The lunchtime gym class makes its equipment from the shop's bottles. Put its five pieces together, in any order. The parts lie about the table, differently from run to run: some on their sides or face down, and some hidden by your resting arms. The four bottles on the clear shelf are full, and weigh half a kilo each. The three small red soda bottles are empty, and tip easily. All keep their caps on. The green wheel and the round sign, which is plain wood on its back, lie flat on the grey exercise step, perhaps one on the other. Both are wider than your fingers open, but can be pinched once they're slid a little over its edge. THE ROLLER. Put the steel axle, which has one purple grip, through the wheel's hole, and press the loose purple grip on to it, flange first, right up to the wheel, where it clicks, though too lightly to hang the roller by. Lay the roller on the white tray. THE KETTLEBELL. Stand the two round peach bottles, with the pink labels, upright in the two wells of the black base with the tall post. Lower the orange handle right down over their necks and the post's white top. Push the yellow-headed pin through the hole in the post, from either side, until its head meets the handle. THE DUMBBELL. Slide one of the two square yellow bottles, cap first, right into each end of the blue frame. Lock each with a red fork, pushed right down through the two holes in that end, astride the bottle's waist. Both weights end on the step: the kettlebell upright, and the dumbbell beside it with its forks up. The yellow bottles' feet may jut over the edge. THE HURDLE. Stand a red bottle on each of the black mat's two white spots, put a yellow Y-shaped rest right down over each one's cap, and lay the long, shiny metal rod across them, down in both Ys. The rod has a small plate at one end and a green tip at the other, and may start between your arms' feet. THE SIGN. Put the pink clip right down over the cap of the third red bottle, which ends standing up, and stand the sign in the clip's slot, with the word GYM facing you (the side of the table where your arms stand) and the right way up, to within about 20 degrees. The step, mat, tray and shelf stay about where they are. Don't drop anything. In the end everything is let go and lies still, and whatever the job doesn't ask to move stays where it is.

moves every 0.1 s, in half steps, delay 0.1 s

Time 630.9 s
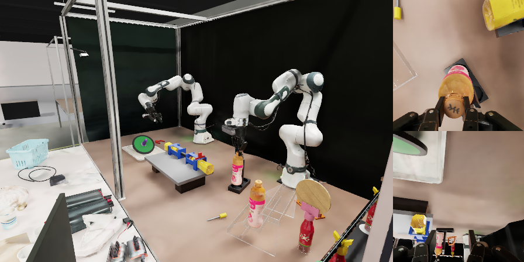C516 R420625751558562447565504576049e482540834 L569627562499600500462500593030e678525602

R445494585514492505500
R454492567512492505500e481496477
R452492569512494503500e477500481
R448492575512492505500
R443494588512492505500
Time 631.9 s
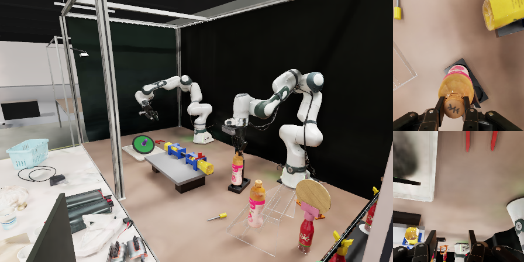C516 R406626776557567453562503579048e477544835 L569627562499600500462500593030e678525602

R452506565506494500500e460528498
R450516569508494500500e456532497
R445524580510494501500
R456514561508496502500
R457522557508496502500
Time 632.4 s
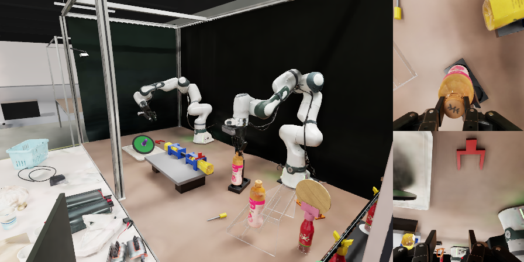C516 R400630788558568454560503580048e472549837 L569627562499600500462500593030e678525602

R457534559508496502500
R456548565508494502500
R457562559508494500500
R461572550508496500500
R465580544508496500500
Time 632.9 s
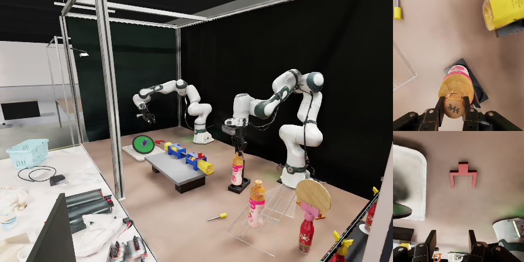C516 R394640798557569456559503581048e467555839 L569627562499600500462500593030e678525602

R470554532508496502500
R472558526508498502500e469528490
R472562526508498504500
R474572530510496503500
R476554526510496503500
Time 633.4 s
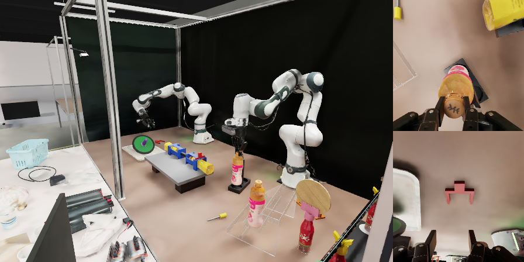C516 R392654802559568455558503581048e462563841 L569627562499600500462500593030e678525602

R479550519510496503500
R481544519510498503500
R481542519510498503500
R483538519510498503500
R485530517510498503500
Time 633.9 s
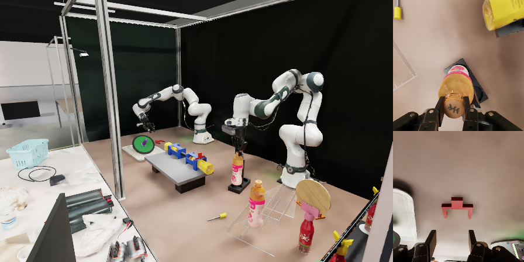C516 R392665803559568456558503582048e460568842 L569627562499600500462500593030e678525602

R487524515510496503500
R489518513510496503500
R491516513510496503500
R493516512510498503500
R495516512510498503500e493488484
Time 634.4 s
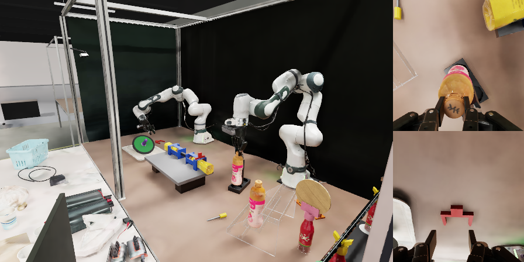C516 R392669803558568456558504582048e459570842 L569627562499600500462500593030e678525602

R499518510512496501500e493488484
R499512510512496501500
R496502508510498501500
R494498508510498503500
R495496510510498503500
